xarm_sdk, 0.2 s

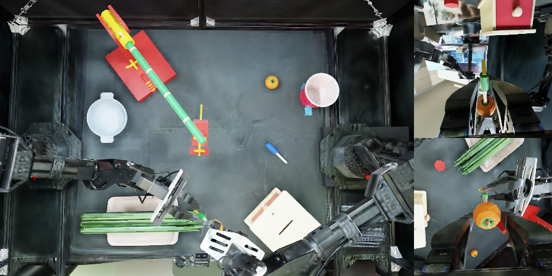R -171 -31 257, 17 36 -92, 44 80 40, 42. L -156 2 180, -50 -85 -18, 86 -51 1, 11. Camera -6 4 1005, 6 -2 -100, 0 -100 2
right.set_servo_cartesian([-171.1, -31.2, 257.1, 156.6, -1.1, 151.7])
right.set_gripper_position(566)
left.set_servo_cartesian([-155.9, 2.3, 179.9, 178.3, 79.4, 57.6])
left.set_gripper_position(152)

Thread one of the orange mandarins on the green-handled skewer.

right.set_servo_cartesian([-171.0, -31.2, 256.8, 156.6, -1.1, 151.7])
right.set_gripper_position(766)
left.set_servo_cartesian([-155.9, 2.4, 179.7, 178.3, 79.5, 57.7])
left.set_gripper_position(0)
